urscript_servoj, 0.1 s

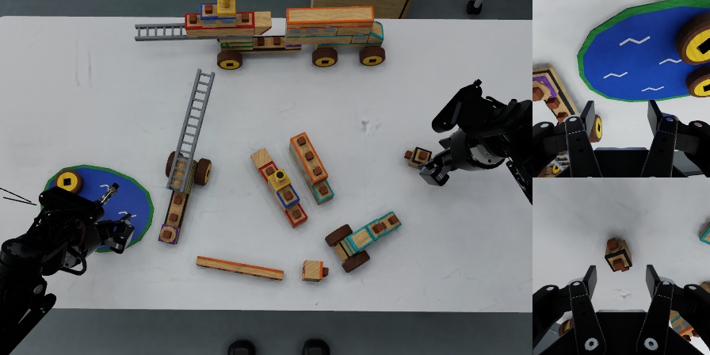R joints 93 -24 -62 53 -72 15 36, 453 -287 74, 19 19 -96, -73 68 0, 60. L joints -19 57 -46 -106 102 -39 15, 353 296 70, 47 -19 -86, 41 91 3, 59. Camera 166 21 1005, 26 0 -97, -1 -100 0
servoj([1.6280, -0.4248, -1.0779, 0.9291, -1.2650, 0.2650, 0.6302]) # right
rq_move(81) # right
servoj([-0.3259, 0.9899, -0.8023, -1.8415, 1.7856, -0.6722, 0.2600]) # left
rq_move(83) # left

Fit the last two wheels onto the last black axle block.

servoj([1.5652, -0.3849, -1.0663, 0.8417, -1.2428, 0.2910, 0.6398]) # right
rq_move(79) # right
servoj([-0.4281, 1.0018, -0.7906, -1.7577, 1.7680, -0.8260, 0.1818]) # left
rq_move(64) # left
